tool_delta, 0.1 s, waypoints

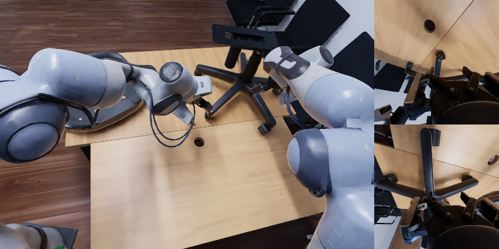R 412 713 660, -23 92 32, -88 -6 -47, 88. L 142 729 578, 40 85 35, -75 8 65, 88. Camera 912, 10 84 54, 99 -12 0

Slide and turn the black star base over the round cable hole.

R491446550500503502499 L466484553502499508500
